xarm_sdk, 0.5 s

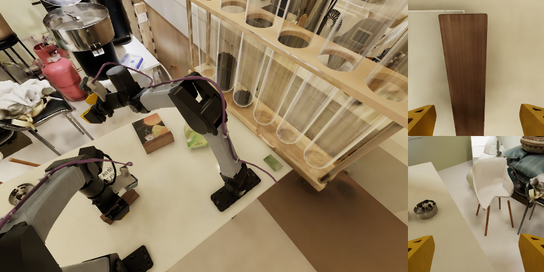R 486 77 214, 44 88 -20, 89 -45 -5, 69. L 180 147 52, -14 -3 -99, -95 -26 15, 66. Camera -123 4 705, 46 -33 -83, -58 -81 0
right.set_servo_cartesian([485.7, 76.9, 213.5, -164.5, -78.3, 47.7])
right.set_gripper_position(632)
left.set_servo_cartesian([179.8, 146.7, 52.4, 171.6, 0.3, -74.7])
left.set_gripper_position(600)

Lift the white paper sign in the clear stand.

right.set_servo_cartesian([485.7, 76.9, 213.6, -164.5, -78.3, 47.8])
right.set_gripper_position(636)
left.set_servo_cartesian([186.8, 142.6, 45.3, 172.4, -0.3, -74.4])
left.set_gripper_position(605)
